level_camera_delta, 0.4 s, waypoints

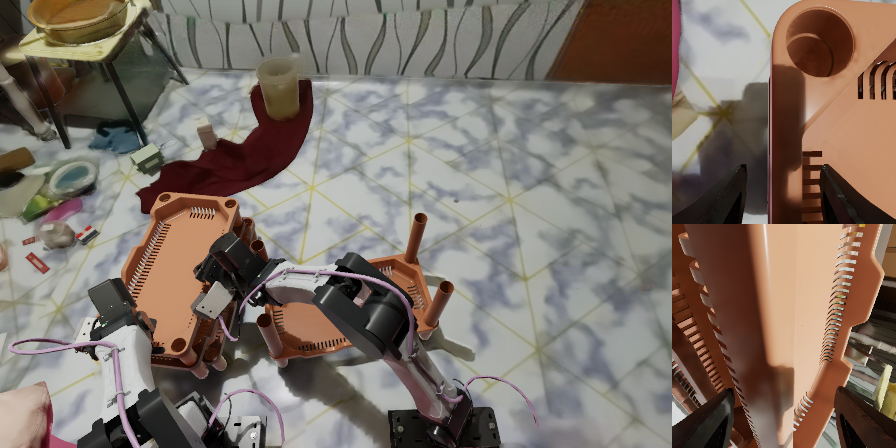R -305 827 424, -75 59 32, -58 -81 13, 57. L -442 830 259, -47 88 12, 12 -7 99, 41. Camera 1061, -2 83 56, 100 2 0

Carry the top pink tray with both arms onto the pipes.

R500499500500501500443 L500500502500500500459
